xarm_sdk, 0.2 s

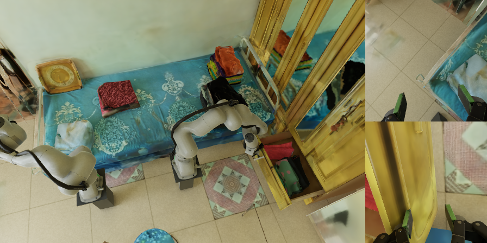R -9 -976 312, 2 -41 -91, -4 91 -41, 59. L 210 691 892, 32 38 -87, 77 -64 0, 88. Camera -715 -168 2207, 51 -12 -85, -23 -97 0
right.set_servo_cartesian([-8.8, -976.5, 311.7, -155.9, -0.1, -177.6])
right.set_gripper_position(575)
left.set_servo_cartesian([210.1, 690.7, 892.0, 180.0, -29.7, 50.0])
left.set_gripper_position(850)

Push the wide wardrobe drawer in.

right.set_servo_cartesian([-9.4, -993.9, 311.5, -155.1, 0.0, -177.6])
right.set_gripper_position(569)
left.set_servo_cartesian([210.2, 690.7, 892.0, 180.0, -29.7, 49.9])
